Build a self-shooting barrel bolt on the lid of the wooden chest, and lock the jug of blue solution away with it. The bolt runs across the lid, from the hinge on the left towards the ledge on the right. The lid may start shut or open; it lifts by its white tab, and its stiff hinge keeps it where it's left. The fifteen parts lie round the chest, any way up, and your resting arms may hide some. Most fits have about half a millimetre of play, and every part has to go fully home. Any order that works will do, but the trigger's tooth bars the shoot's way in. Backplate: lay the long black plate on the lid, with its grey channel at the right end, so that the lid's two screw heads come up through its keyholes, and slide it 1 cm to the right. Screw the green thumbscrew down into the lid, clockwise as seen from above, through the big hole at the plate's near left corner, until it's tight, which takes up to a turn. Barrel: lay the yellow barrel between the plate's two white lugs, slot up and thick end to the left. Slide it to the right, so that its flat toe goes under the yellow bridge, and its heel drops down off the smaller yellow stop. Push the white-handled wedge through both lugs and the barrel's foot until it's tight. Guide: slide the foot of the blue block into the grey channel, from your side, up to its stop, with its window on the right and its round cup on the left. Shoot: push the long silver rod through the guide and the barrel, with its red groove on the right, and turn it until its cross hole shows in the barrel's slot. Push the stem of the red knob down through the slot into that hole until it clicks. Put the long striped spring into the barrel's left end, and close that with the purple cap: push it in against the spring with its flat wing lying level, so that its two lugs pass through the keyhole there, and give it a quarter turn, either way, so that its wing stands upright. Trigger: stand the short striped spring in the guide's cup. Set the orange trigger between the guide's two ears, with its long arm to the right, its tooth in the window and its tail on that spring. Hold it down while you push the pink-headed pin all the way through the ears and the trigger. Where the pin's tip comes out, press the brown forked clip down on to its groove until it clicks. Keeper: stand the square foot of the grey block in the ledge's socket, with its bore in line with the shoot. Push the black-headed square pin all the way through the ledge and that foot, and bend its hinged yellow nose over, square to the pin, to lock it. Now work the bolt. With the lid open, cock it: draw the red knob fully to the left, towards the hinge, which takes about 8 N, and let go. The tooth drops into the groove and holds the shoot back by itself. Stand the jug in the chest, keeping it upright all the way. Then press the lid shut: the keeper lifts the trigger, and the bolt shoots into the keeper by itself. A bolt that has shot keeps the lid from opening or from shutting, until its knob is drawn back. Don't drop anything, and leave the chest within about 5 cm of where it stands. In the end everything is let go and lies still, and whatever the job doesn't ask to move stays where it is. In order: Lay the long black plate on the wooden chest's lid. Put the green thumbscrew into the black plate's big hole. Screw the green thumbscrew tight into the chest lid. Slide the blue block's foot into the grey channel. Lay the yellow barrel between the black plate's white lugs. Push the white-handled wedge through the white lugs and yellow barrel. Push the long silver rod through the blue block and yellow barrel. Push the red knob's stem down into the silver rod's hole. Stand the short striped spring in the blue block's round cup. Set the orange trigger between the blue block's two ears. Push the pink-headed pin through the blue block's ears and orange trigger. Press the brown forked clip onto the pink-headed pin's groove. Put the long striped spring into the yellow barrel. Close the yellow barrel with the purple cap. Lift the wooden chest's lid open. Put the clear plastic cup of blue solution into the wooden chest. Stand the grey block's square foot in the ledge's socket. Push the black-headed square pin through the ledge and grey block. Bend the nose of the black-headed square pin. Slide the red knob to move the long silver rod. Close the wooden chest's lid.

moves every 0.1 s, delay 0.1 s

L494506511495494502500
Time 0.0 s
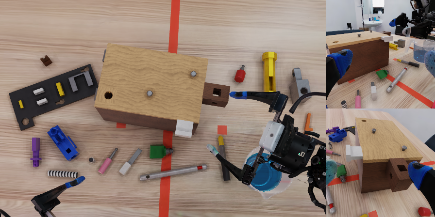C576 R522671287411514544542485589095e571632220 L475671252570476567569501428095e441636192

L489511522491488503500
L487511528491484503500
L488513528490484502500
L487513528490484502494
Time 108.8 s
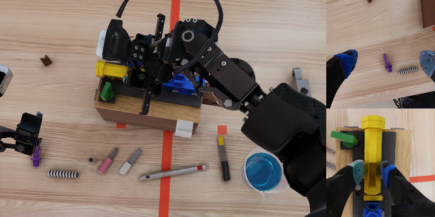C576 R483669308450586512518496598022e546617261 L436665289514587548595503468082e415624213

hold
hold
R500501500500500501490
R501502500500499503490
R503502499
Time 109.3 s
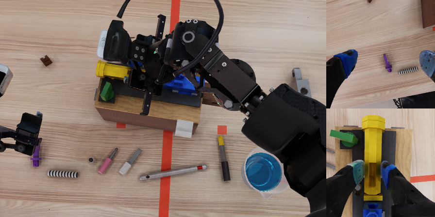C576 R483669308448584513517496598022e547618261 L436665289514587548595503468082e415624213

R505502499499500501490
R505501499
R506501499
R507501500499501499490
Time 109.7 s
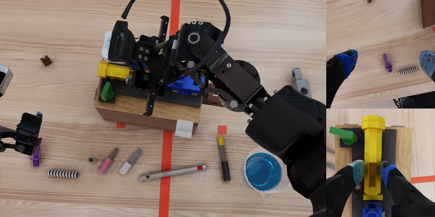C576 R485670308447584512517497598022e548618261 L436665289514587548595503468082e415624213

R506500500
R505501500499500496490
R504502500499500494490
R503502499499499496490
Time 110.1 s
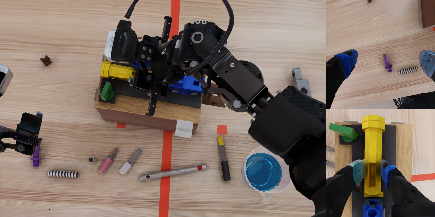C576 R485670307449585511518498598022e548618261 L436665289514587548595503468082e415624213

R503501500
R502501500
R502501500
R502501500
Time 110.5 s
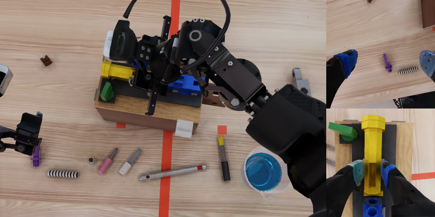C576 R486670307449586511518498598022e547617261 L436665289514587548595503468082e415624213

R502501500
R502501500
hold
hold
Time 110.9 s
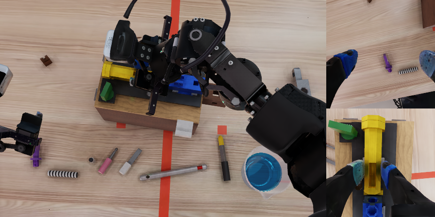C576 R486670307450586511518498598022e547617261 L436665289514587548595503468082e415624213

hold
R500501500501500499514
R500501500501500499509
R499500499500500500506
R497498499
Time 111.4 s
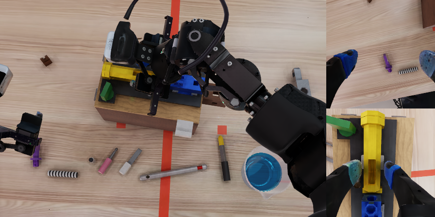C576 R487671307452587511517497598031e548617261 L436665289514587548595503468082e415624213

R498498500
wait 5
R502493499 L511509494500502500500
R505486498 L522517488501505499500
R509483500501501501500 L530524483501506498500
R508488502 L519517487500503498500
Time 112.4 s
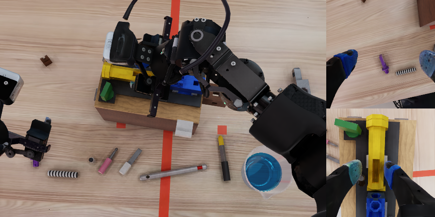C576 R487667306451586510517498599030e550617261 L442670286516586549593504464082e417625210

R512491502500503500500 L520516486499503498485
R514491500500504501500 L523518486501505498485
R517489501501505501500 L529524481500506497491
R512494500500504500500 L518516486499503498500
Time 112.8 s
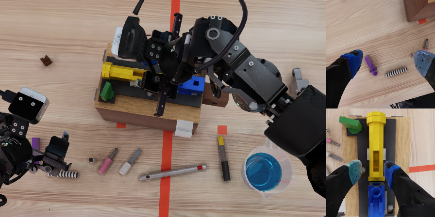C576 R491663306450586513521498598030e555616259 L450677281520585549591503458068e419627207

R515496500500507500500 L518515486500503498484
R520496498501510501500 L522517486502505499485
R526497497501511500500 L529523479500506497492
R519501497499507499500 L519514486499503498500
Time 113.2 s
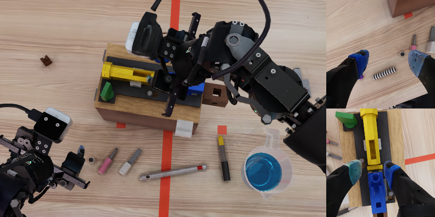C576 R497660305451585520533496594030e560616256 L458683276525583550588502452053e422629203

R518501497499508500500 L517514486499503498486
R522500496500511501500 L522517485502504498486
R528501494499512500500 L528522478500505498492
R520502495499507499500 L519515485499503498500
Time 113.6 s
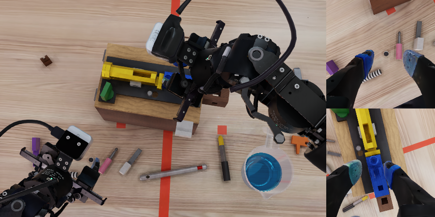C576 R504660304453584526545497589030e567616252 L466689270530582549585501447039e425630201

R519501495499507500505 L518513487500503498500
R522501494499510501505 L522516485502505499500
R528502493499513500500 L529521478501506498500
R518502494500508500500 L518514486500503498500
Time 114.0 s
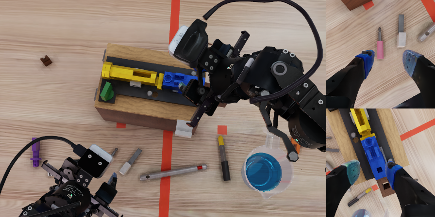C576 R512659302457584532557498582035e572616246 L474695264534580549581501441039e428632199

R522503492499509500500 L507505494
R531504489499514500500
R527504491499511499500
R527505489498511499507
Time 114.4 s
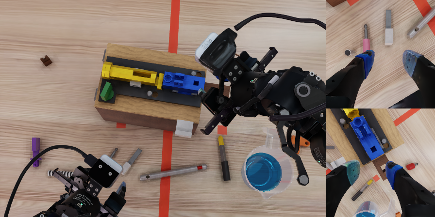C576 R521660298462585537568499573035e578615239 L476697262535581548580500441039e429632198

R531504488499515499507
R527505489499511498500
R526505488498511499500
R530504486499515500500
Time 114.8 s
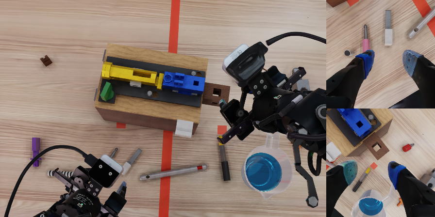C576 R530661294468585542579500561041e583612232 L476697262535580548581500441039e429632198

R526505489499511498500
R527505487498511498507
R530503486499516499507
R525504488499511498500
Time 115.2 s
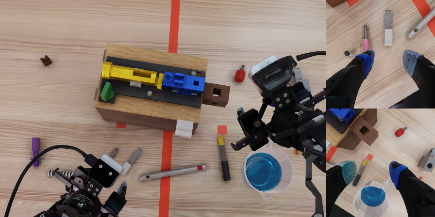C576 R540662289477585547590500543047e586608226 L476697262535580548581500441039e429632198

R522505488499509498500
R522503489500511499500
R524504487499511498500
R515503491499506498500
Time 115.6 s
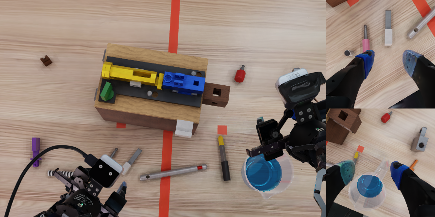C576 R548663285485586549595499530048e589603220 L476697262535580548581500441039e429632198

R512502493499505498500
R512501494499506499500
R512501494499505499500
R511501495500504499500
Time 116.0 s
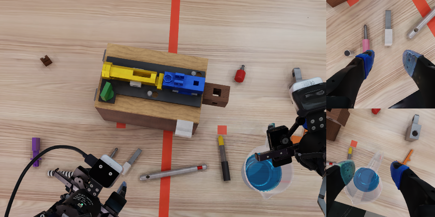C576 R552664282490587549597498523048e589601218 L476697262535580548581500441039e429632198

R509501496500504499500
R509501496500504499500
R508501496500504499500
R509501495499504499500
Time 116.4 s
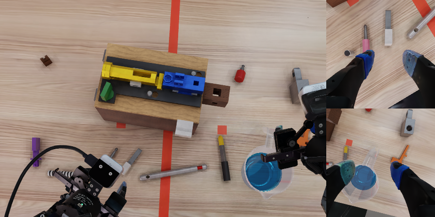C576 R555664281493586550598497518048e590599217 L476697262535580548581500441039e429632198

R505501496
R503500498
hold
hold
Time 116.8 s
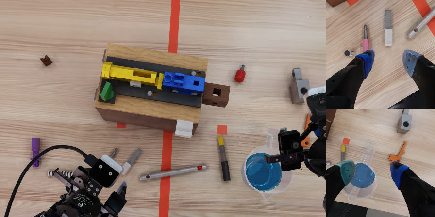C576 R557664280495587549599497516048e590598216 L476697262535580548581500441039e430633198

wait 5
L503506504500500500493
L506512509501500500493
L508514512501500499493
L509513514
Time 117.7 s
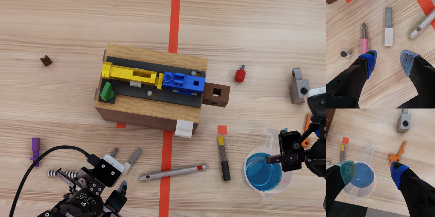C576 R557664280495587549599497516048e590598216 L477701264535581548581500442031e432635199

L509513514
L509513514
L506506510
L503501506
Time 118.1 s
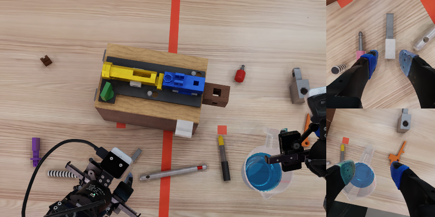C576 R557664280495587549599497516048e590598216 L479706267535581548581499442030e435638203

L502499503
L502499502501500500471
L502499502501500500471
L502499501500500500485
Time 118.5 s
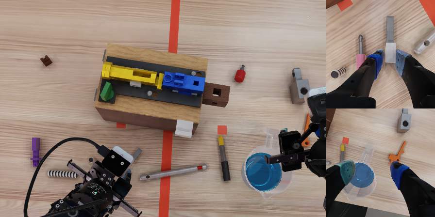C576 R557664280495587549599497516048e590598216 L480706267535580548581500442012e436638203

L500499501500500500489
L500499502500500500489
L499500501500500500489
L499493500
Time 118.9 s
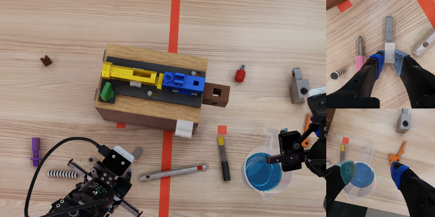C576 R557664280495587549599497516048e590598216 L480706268535580549581500442012e435638203

L498486498
L498481498
L497483497
L497491497
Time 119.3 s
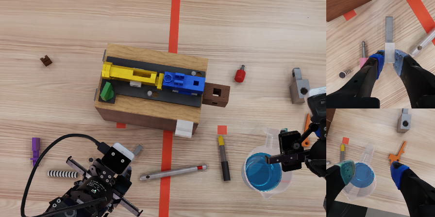C576 R557664280495587549599497516048e590598216 L480699269536579549581500441012e434637202

L498498497
L497501497
L497501498
L498501498
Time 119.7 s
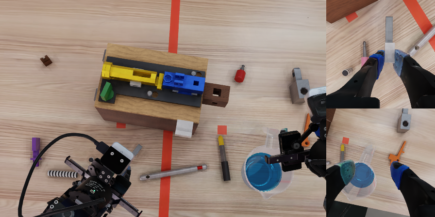C576 R557664280495587549599497516048e590598216 L480698268536579549581500441012e434637202

L498501498
L499500498
hold
hold
hold
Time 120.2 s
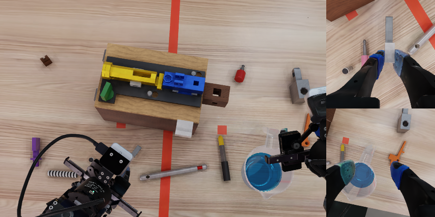C576 R557664280495587549599497516048e590599217 L480698268535580549581500441012e434637202

hold
R488501510499496504500 L500492511501494499490
R476501519498492509500 L500483522502488498490
R474499523499492510500 L504480524503489497490
R472498524500493510516 L504475516504490497490
R469499525499492511516 L502470507504489498490
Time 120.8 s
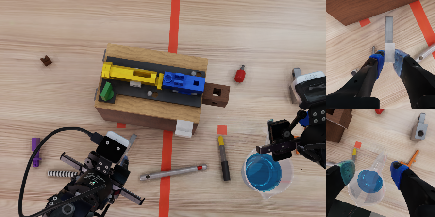C576 R549665286480587545596509526055e588604221 L479692274528579555589500455012e436638201

R471499523499492511509 L503473502503490498490
R471498524499492510516 L502473501502492498490
R470498524499492510515e482527521 L499468505502491498490
R470497523499492510508e481526519 L499467507503492498490
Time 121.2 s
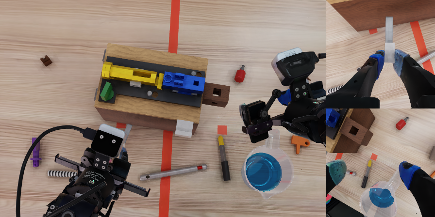C576 R538665295463584539590523537077e584612229 L479680276521576561595499468012e439638200

R468498522498492511514 L505478515503492498490
R469501519497492510513 L509488522502492499490
R471497521499493509507 L512490524502493499490
R481497513500495506500 L509491518503496499490
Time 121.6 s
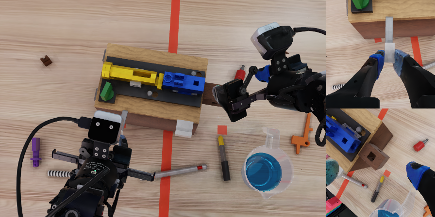C576 R528665303448579533582535545091e577619236 L480674281514575564598499479012e443641202

R484498510500496505500e484513510 L508495514503498499490
R485499509499496504500e482514509 L507499512
R483499509499497505500 L507499511501499500490
R485501505498496504500 L506498511
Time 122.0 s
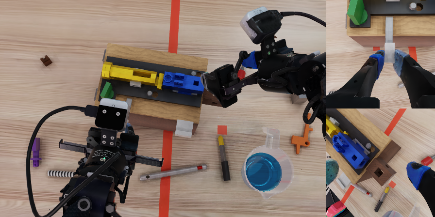C576 R523665307442576530577541548091e572622240 L482674285513574566598499482012e447643206

R489500505499497503500 L506498509
R491498507500498503500 L505498508501499499490
R491498506500497503500e487508505 L505498507
R491498505500497502500e486509505 L505498507
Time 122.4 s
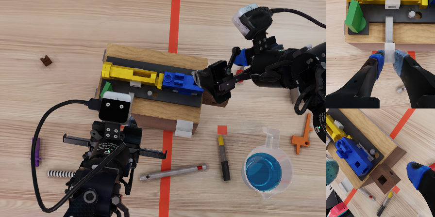C576 R521665309438574526574543551091e569624243 L483674287512574566599499483012e448644209

R489498505500498503500 L505498507
R492502501 L504498505
R496501500 L503498503
R498500500 L502499502
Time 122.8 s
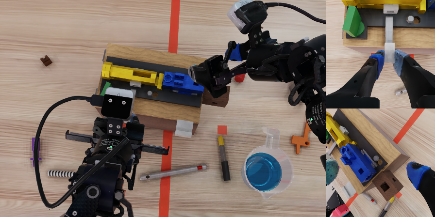C576 R518664310436572526573546552091e566626244 L484674288512574566599498484012e449645210

R498501499 L502499502
R498501499 L502499502
L501499501
hold
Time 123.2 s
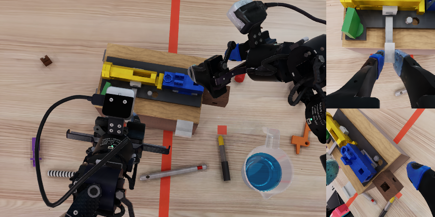C576 R518664310436572526572546552091e566626244 L484674289512574566599498483012e449645210

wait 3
L500500501
L500499502
L499499503
L499499503
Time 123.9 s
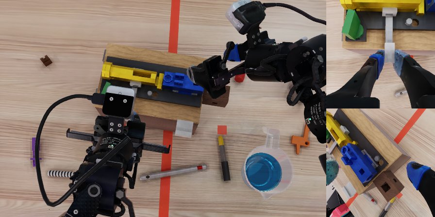C576 R518664310436572526572546552091e565626244 L484673289512574567599499483012e449645210

L499499502
L500499501
L501500501
L502500501
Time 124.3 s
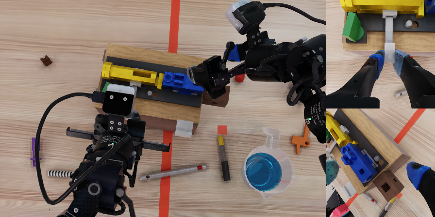C576 R518664310436572526572546552091e565626244 L484673290512574566599499483012e449645211

Le497500505
L501500501e497500505
hold
L498500501
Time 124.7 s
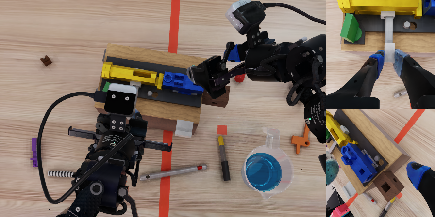C576 R518664310436572526572546552091e565626244 L485673290512574566599499483012e449645212

L497501501
L497500502
L498500502
L498500502
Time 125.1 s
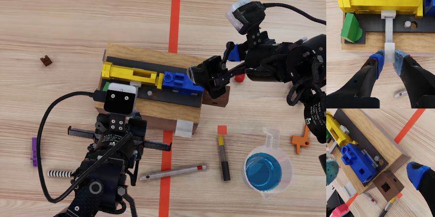C576 R518665310436572526572546552091e565626244 L485673290512574566599499483012e449645212

L498500502
L499499502
L499499503
L500499504
L501499506
L501498509
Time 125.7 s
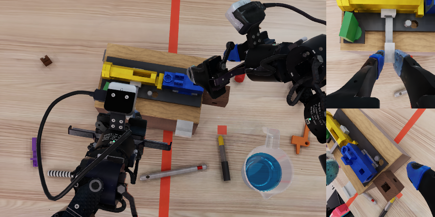C576 R518665310436572526572546552091e565626244 L485674290512576564599498483012e449645213

L500500500500500500490
hold
hold
hold
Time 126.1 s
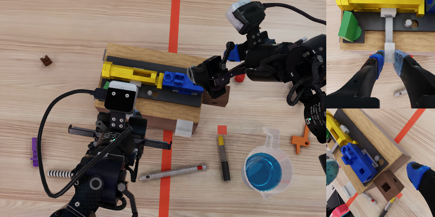C576 R518665310436572526572546552091e565626244 L485674290512576564599498483012e449645213

hold
L499499498
L498498496501501501490
L498498498
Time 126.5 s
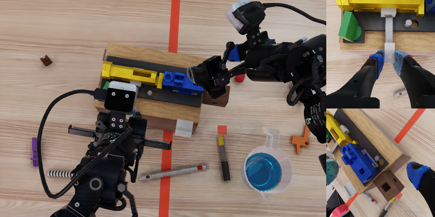C576 R518665310436572526572546552091e565626244 L484674290512575565598499483012e449645213

L500501500
L501500500
L501497500
L499497500
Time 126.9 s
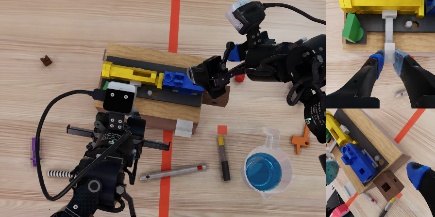C576 R518665310436572526572546552091e565626244 L484673290512575565598499482012e448645213

L497499501
L500501500
L502501499
L505501499
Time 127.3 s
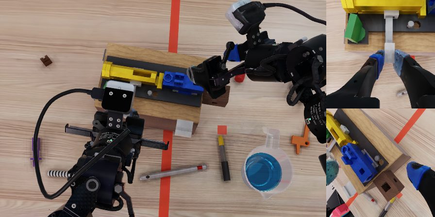C576 R518665310436572526572546552091e565626244 L483673290512575565598500482012e448645213

L506500499
L504500500
L500501500
L498501501
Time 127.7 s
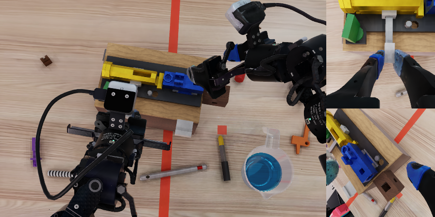C576 R518665310436572526572546552091e565626244 L484673290512575565598500482012e449645213

L496502501
L499501501
L502500501
L504500500
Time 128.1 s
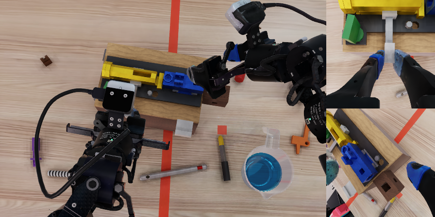C576 R518665310436572526572546552091e565626244 L484674291513575565598499482012e448645213

L504500500
L502501500
L500501500
L500501503
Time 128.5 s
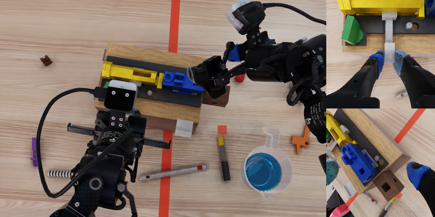C576 R518665310436572526572546552091e565626244 L484674291512575565598500482012e449645214

L501500505
L501500504
L502500505
L502500506
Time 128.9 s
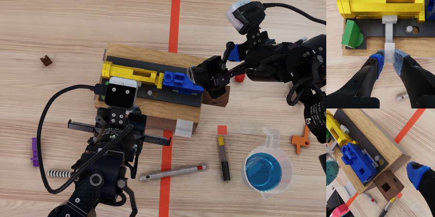C576 R518665310436572526572546552091e565626244 L484674293512575566598500482012e449645215

L502499507
L502500507
L502500508
L502499508e498500512
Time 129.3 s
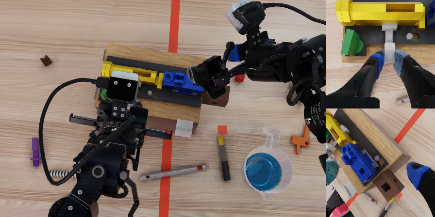C576 R518665310436572526572546552091e565626244 L485674296512575565598500482012e450645218

L502499508e498500512
L500500500500500500490
L500500500
L501501498
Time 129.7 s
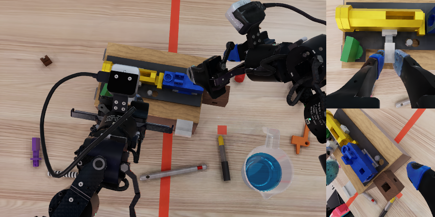C576 R518665310436572526572546552091e565626244 L485674297512575565598499483012e450645220

hold
L501502498
L501502499
hold
L501500502
L502499503
L502499504
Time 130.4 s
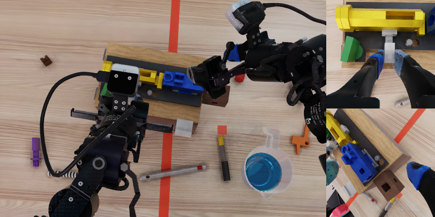C576 R518665310436572526572546552091e565626244 L485674297512575565599499483012e450645220

L502499504
L502500505
L502500505
L501499503
